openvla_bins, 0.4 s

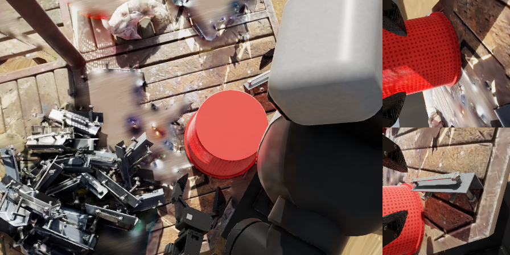R 236 -153 1116, -56 44 70, 49 86 -15, 67. L 35 145 1022, 21 -74 64, -89 -41 -19, 92. Camera 1162, 0 -18 -98

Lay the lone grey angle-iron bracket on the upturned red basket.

134 120 131 127 134 130 180 128 128 128 128 128 128 255
